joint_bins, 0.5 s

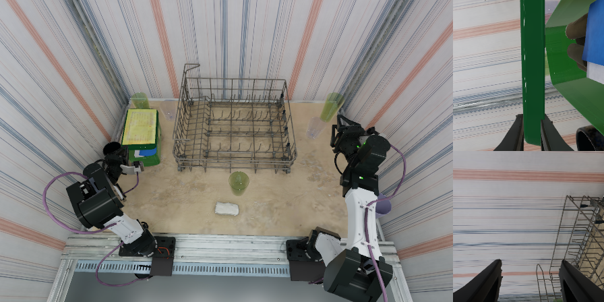R joints -19 55 44 6 -28 86, 348 -346 335, 99 14 -8, -7 -4 -100, 45. L joints 39 93 19 66 48 102, 344 428 153, 99 -15 -9, -7 14 -99, 13. Camera -165 10 952, 54 1 -84, 2 -100 0

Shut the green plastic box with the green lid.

128 128 128 128 128 128 127 128 164 119 177 131 127 0
